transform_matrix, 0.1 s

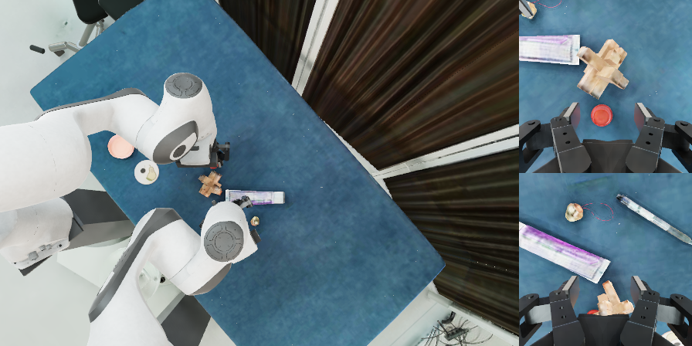R 425 -47 100, 4 17 -98, -99 15 -2, 56. L 459 87 76, -21 -26 -94, -79 62 0, 59. Camera 495 -93 1048, 6 7 -100, 78 -62 0
right matrix: -0.142 -0.989 0.041 0.425 -0.974 0.147 0.171 -0.047 -0.175 -0.015 -0.985 0.100; gripper: 0.056
left matrix: -0.581 -0.788 -0.206 0.459 -0.743 0.616 -0.261 0.087 0.333 0.001 -0.943 0.076; gripper: 0.059

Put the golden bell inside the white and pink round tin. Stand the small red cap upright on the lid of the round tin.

right matrix: -0.162 -0.987 0.019 0.440 -0.975 0.163 0.152 -0.078 -0.153 0.006 -0.988 0.089; gripper: 0.051
left matrix: -0.612 -0.772 -0.172 0.474 -0.745 0.635 -0.204 0.087 0.267 0.003 -0.964 0.069
